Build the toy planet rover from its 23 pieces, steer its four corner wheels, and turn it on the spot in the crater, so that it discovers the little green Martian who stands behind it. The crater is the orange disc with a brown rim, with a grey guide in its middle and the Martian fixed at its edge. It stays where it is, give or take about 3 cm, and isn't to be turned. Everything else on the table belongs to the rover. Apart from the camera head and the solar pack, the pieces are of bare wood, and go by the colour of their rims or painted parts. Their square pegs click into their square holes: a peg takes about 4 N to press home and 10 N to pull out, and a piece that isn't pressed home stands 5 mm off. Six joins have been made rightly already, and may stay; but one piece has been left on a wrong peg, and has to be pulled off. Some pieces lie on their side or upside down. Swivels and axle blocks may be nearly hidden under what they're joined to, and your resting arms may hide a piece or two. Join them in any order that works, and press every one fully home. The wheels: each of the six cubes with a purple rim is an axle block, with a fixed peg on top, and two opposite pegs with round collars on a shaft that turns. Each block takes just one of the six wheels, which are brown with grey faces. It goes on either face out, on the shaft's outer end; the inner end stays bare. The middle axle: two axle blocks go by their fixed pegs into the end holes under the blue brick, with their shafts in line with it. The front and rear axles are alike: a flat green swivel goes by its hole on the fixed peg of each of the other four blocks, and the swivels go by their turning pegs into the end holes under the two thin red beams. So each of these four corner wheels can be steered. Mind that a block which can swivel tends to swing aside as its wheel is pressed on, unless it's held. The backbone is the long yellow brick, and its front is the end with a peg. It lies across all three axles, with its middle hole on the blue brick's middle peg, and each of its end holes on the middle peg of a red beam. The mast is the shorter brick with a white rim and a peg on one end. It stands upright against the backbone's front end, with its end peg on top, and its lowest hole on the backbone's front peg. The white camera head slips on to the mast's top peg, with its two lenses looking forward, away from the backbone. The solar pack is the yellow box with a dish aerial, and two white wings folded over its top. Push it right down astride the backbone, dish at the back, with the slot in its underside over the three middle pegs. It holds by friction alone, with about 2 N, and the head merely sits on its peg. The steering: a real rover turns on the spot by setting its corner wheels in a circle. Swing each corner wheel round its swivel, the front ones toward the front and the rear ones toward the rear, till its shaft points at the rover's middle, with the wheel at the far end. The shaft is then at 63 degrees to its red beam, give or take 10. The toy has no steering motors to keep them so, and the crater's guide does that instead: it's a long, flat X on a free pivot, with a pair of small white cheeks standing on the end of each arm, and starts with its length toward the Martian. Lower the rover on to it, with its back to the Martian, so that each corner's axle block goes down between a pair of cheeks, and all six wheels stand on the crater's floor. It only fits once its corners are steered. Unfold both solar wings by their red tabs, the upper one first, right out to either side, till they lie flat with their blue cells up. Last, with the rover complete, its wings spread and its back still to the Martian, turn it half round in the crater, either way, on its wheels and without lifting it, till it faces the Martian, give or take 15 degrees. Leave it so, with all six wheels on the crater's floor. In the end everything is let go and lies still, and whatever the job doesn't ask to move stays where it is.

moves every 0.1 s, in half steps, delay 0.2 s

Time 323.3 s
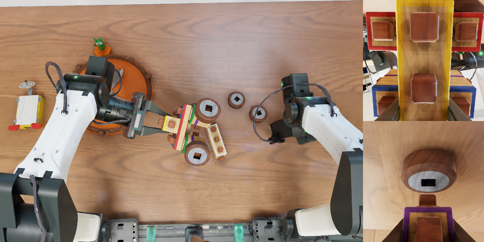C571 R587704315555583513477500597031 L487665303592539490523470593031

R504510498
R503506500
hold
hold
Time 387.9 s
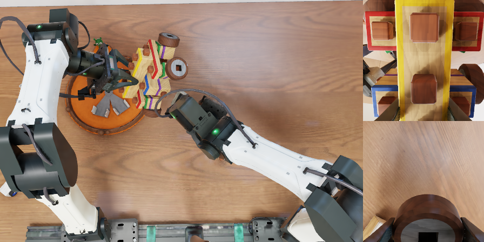C571 R505689319500569572540434563051 L464668335577563509477514596031

R453406386567476499490 L496522502487496497490
R468410380563480504490 L497512500494498498490
R483432418552488505490 L499504504
R489450456539496505490 L498502509
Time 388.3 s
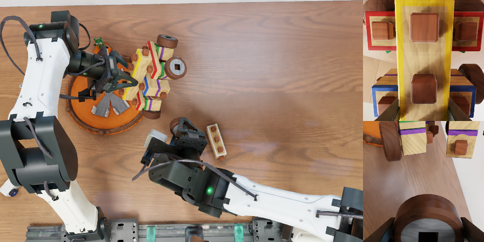C571 R491675300479540589533417545051 L463672335577563506476520595031

R492486529527502495490 L496504515
R485510580516502490490 L496504518
R488536603509500479490 L498502512
R486544598504494475490 L501500506
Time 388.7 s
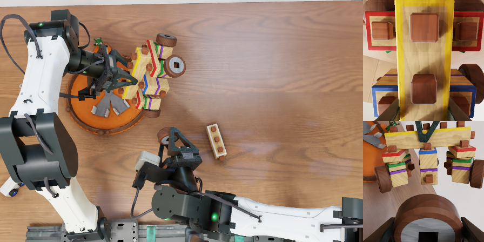C571 R486667302475520595544415529051 L463672337577563506475521595031

R478528564501488483490
R473518540500488487490
R472502516501488496490
R477494507503490500490
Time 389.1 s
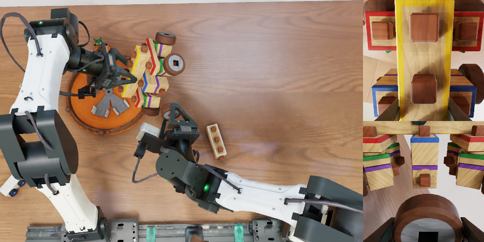C571 R487674315479522595535411528051 L463672338577563506475521595031

R482494504502494501490
R486498502
R488498503
R488496503
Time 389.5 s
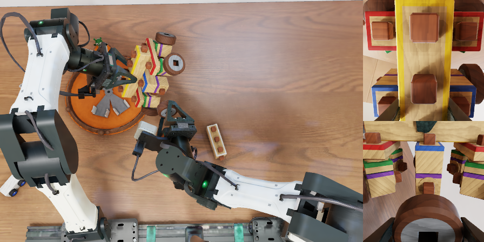C571 R486674316476521595535411528051 L463672338577563506475521595031

R490496503
R493496502
hold
hold
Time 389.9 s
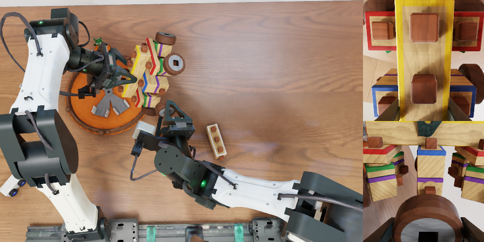C571 R484673316475521595534411529051 L463672338577563506475521595031

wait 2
R501500508
R503500515
R501502524
R497504526
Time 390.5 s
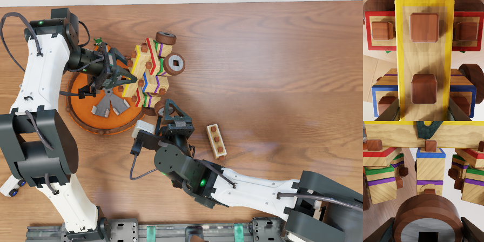C571 R484673318476521595535411528051 L463672338578563506476520595031

R493504525
R492506519
R494504511
R495502503
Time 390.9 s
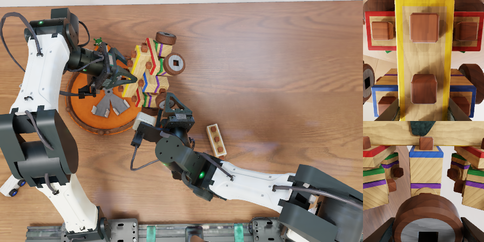C571 R484674322476521595535411528051 L463672338578563506476520595031

hold
hold
hold
hold
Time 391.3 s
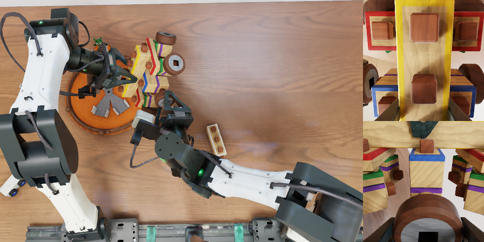C571 R483674323475521595535411529051 L463672338578563506476520595031

R499502502
R498504506
R498504509
R498502509
R498500506
hold
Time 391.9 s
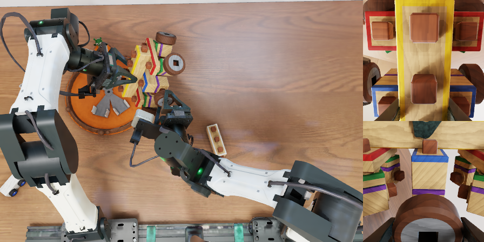C571 R483675324475521595534411529051 L463672338578563506476520595031

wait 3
R500498503
hold
R499500504
R499502507
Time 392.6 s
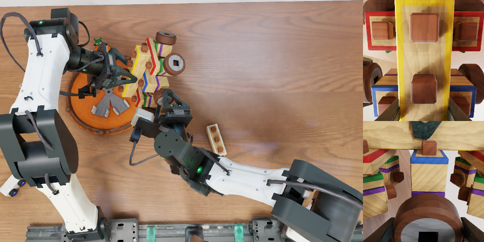C571 R483674324475521595535411529051 L463672338578563506476520595031

R499502507
R499502504
hold
hold
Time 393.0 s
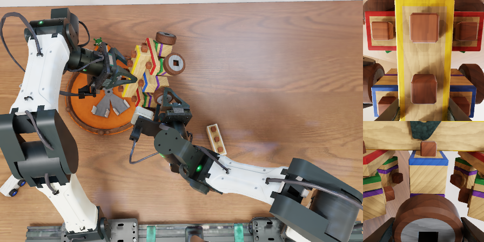C571 R483675325475521595535411529051 L463672338578563506476520595031

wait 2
R501500506 L502498497
R501502508500502500490 L508498493498502499490
R504504511500504500490 L513496490497504498490
R507504513 L516494487497504495490
R510506516500506497490 L518492484495504493490
R512506520500506497490 L525490479495506491490
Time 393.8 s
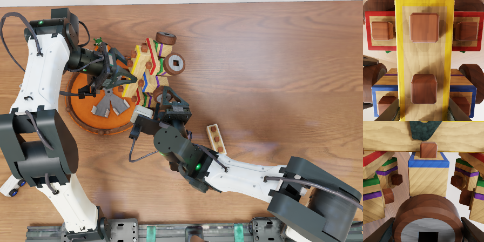C571 R482675326475521595535411529051 L463672338578563506476521595031

R513506523500506497490 L527488476495508491490
R514508524498508499490 L531486474496508489490
R516508528498508499490 L535486472494510488490
R518508529498508499490 L539484467493510487490
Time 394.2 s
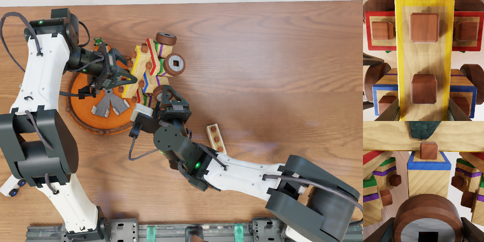C571 R482675327476521595535411529051 L463672338578563506476521595031

R518508529498508499490 L542484467493510487490
R519508528498508499490 L540484465493510487490
R519508528498508499490 L540484465493510487490
R519508528498508499490 L540484465491510485490
R519508528498508499490 L540484465491510485490
R519508528498508499490 L542484467491510485490
R519508528498508499490 L540484465491510485490
R519508528498508499490 L540484465491508485490
R514504518498506499490 L530488475493506489490
R510502510500504500490 L520492485495504493490
R506500502500502500490 L509498495497502498490
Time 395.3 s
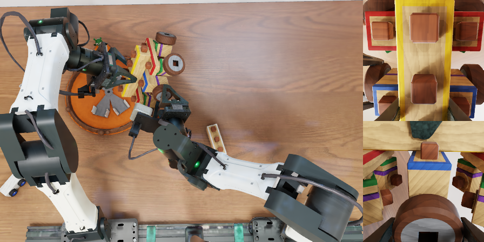C571 R482675327476521595535411529051 L462672338577563506476520595031

R502500494500500500490 L498502503499500502490
R504500495
R504500495
R504502495
R504500495
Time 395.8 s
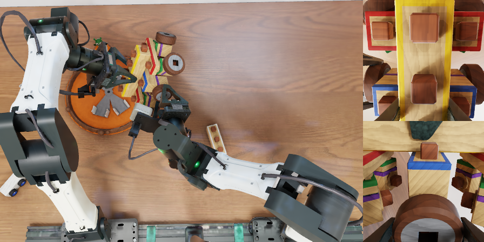C571 R482675327475521595535411529051 L462672338578563505476521595031

R504500495
R505500497
R504502495
R504500495
R505502497
R504500498
R504502498
R504500498
R504500498
R504502498
R504500498
R504500498
R504500498
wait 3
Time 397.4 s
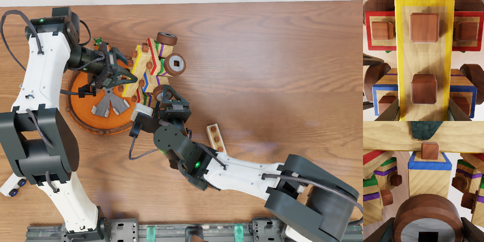C571 R482675327476521595535411529051 L463672338577563505477521595031

hold
R500500500
R499500502
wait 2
R499500502500500500520
R499500502500500500520
R499500502500500500517
R496502499
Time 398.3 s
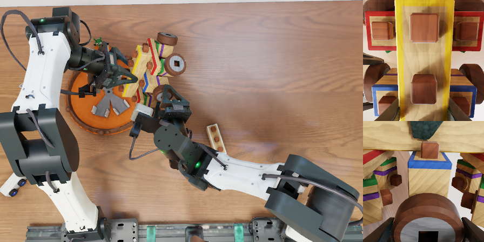C571 R483675327477521595535411528069 L463672338577563505477521595031

R496502499
R496502499
R496502499
R496502499
R496502499
R496502499
R496502499
R496502499
R500498487
R504496472
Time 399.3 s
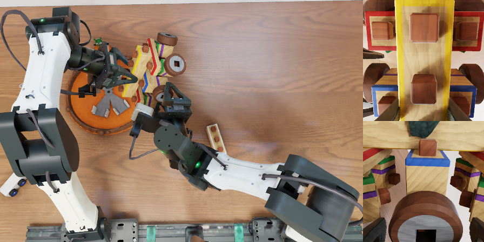C571 R483675327476521595535411528069 L463672338577564505477521595031

R519490466497502500500
R533480465494504501500
R565468505488514506500
R587466541481522511500
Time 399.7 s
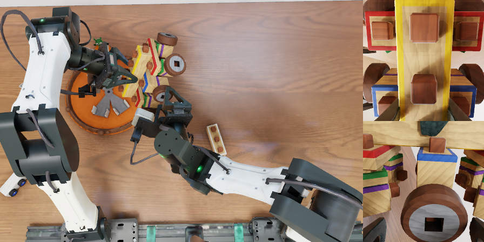C571 R485676323476525594532411532069 L463672338577564505477521595031

R617464568472528519500
R630456580467532525500
R633438564467532535505
R632434549469534542505
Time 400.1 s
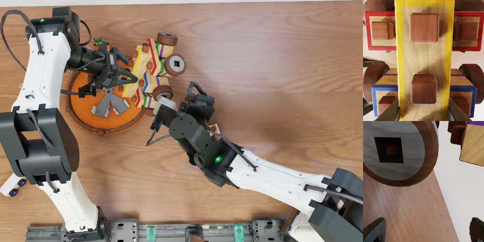C571 R505676330492542590535416543069 L463672338577564505477521595031

R633444522468536546500
R634454502468538546500
R631468476467542551500
R628476461469546552500
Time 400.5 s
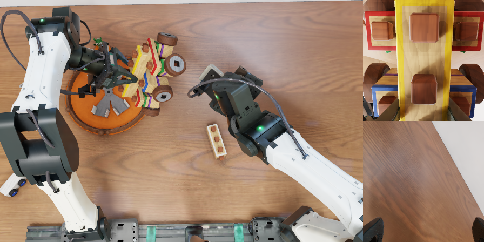C571 R532670333505562578557434549074 L463672338577564505477521595031

R617484437470550558500 L493496489514510508490
R608490422471554559500 L487492477529520515490
R589488404473560563500 L475486457552538531490
R572486396475562564500 L463480437571552546490
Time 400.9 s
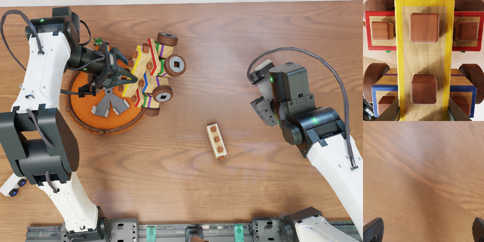C571 R557671320511581558584461539074 L463673338577564505480517597031

R542480411482556558500 L453474427583564556490
R522478431490546548500 L447478425587572564490
R502478468498526532500 L440492424581576569490
R495480493504512518500 L436504423576580575490
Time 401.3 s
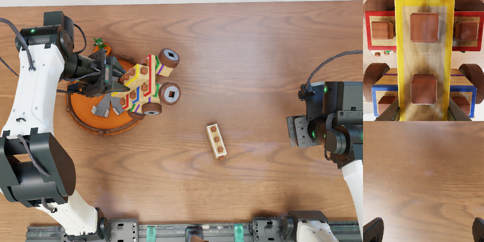C571 R568671302504592540599491511074 L458668328564576512507479597031

R494482508505504509500 L429510426570582579490
R498484506503502505500 L426512426567582583490
R501484506 L420514427562584590490
R502484507 L418516427555584595490
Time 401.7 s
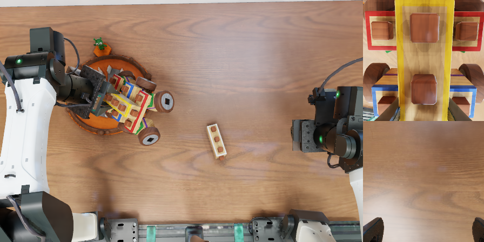C571 R568671300500592540600498506074 L451666316545586523552454571031

R501490506 L413520429546582600490
R500496503 L408522432540580604490
R482510514493496502500 L414522445530568595490
R465522525488492506500 L421520455521556586490
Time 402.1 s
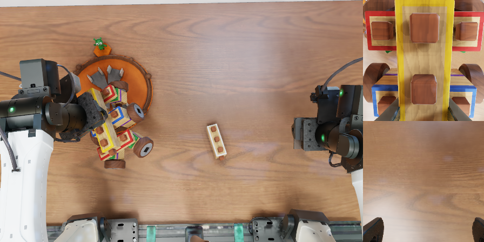C571 R568669301499591541600499505074 L442667304523591536590467528031

R428546540478488505500 L437516476510534564490
R402560547472484506500 L449514487502516545490
R382570542470484502500 L457512496501504531490
R379578534470486499500 L464512497500498526490
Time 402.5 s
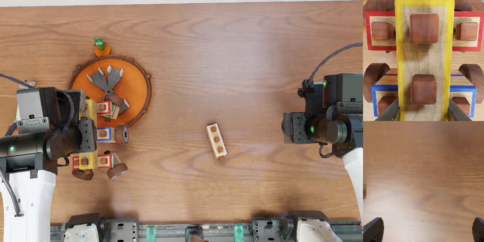C571 R558675306493595529599503513074 L437668299509591541599490501031

R377582517472488493500 L464512497500494523490
R378586506475488490500 L466510498501492521490
R385588491477490487500 L470508496499492520490
R391588483480490484500 L474502497500494516490
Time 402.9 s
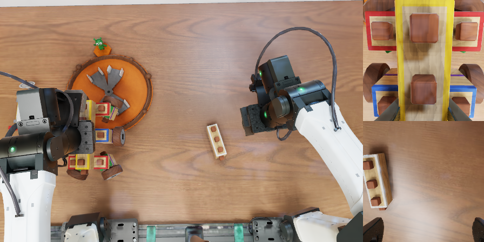C571 R537689309491599509597506524074 L436669299506591541600494500031

R415576479485494483500 L480500499500494513490
R435562479491496485500 L487500500499496507490
R467534490499498489500 L493502499
R486516499502500491500
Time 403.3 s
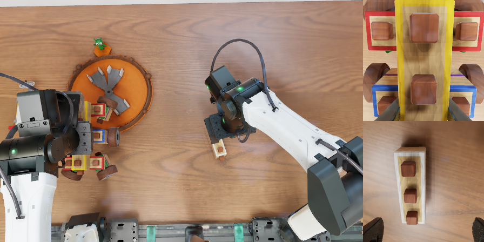C571 R521702305498600496595503530074 L433669299500591542600500502031

R495506506505500494500
R496506505505498494500
R500510500503496492500
R500510500503496492500
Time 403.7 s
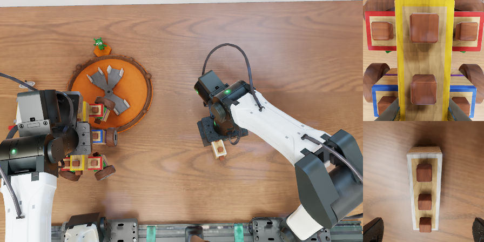C571 R519703305499600496596502528074 L432669299498591541600501502031

R500508500504498495500
R502504501
R503504500
R502504497
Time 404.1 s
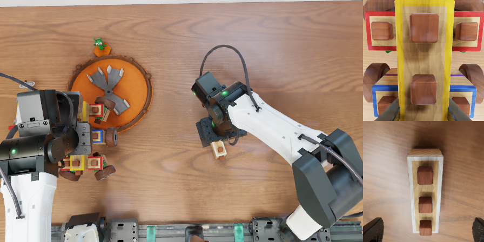C571 R519703305501600498596500530074 L432669299498591541600501502031

R501504496
R501504496
R501504496
R504504495
R504504495
R504504495
R502502497
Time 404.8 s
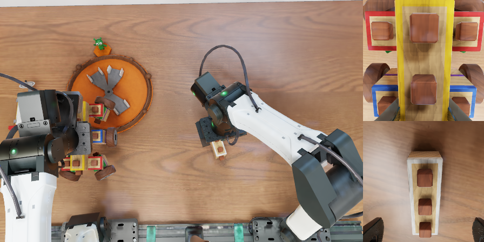C571 R519704306501600499596499530074 L432669299498591541600501503031

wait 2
R498510499
R498520499
R497536498502498501500
R497548495
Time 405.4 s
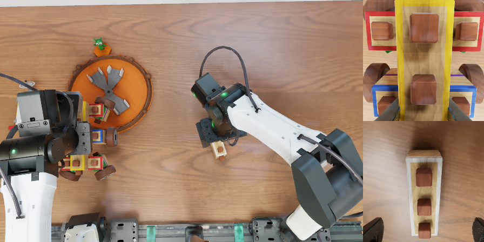C571 R519705306501600499596499530074 L432669299498591541600501503031

R499550494
R499550494
R500540497
R501532496
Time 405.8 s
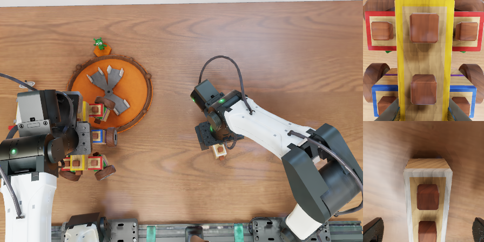C571 R518713306500600500595500530074 L432669299498591541600501503031

R500518497
R500508497
hold
hold
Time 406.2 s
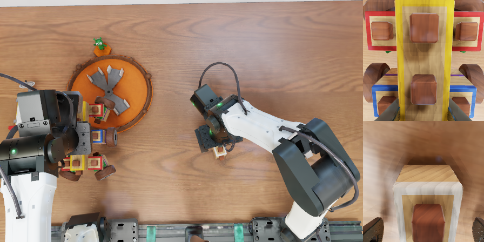C571 R518717305501600499595499530074 L432669299498591541600501503031

hold
R498500499500498500460
R498500499500498500460
R500500500500500500460
R500500500500500500465
